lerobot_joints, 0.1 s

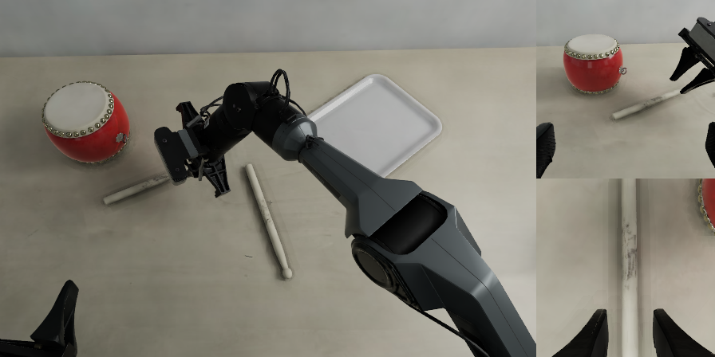R joints 31 153 -137 29 57 -93, 416 153 51, 6 57 -82, 85 41 34, 32. L joints -5 1 1 1 20 -3, 174 287 177, 96 -8 -28, -7 -100 3, 100. Camera 81 7 620, 47 0 -88, 0 -100 0
{"right_j1.pos": 31.3, "right_j2.pos": 153.0, "right_j3.pos": -137.3, "right_j4.pos": 29.2, "right_j5.pos": 56.8, "right_j6.pos": -92.9, "right_grip.pos": 32, "left_j1.pos": -5.5, "left_j2.pos": 0.8, "left_j3.pos": 1.0, "left_j4.pos": 1.2, "left_j5.pos": 20.4, "left_j6.pos": -2.9, "left_grip.pos": 100}

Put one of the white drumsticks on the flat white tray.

{"right_j1.pos": 31.1, "right_j2.pos": 155.1, "right_j3.pos": -139.8, "right_j4.pos": 28.1, "right_j5.pos": 57.4, "right_j6.pos": -91.8, "right_grip.pos": 32, "left_j1.pos": -5.5, "left_j2.pos": 0.8, "left_j3.pos": 1.0, "left_j4.pos": 1.2, "left_j5.pos": 20.4, "left_j6.pos": -2.9, "left_grip.pos": 100}
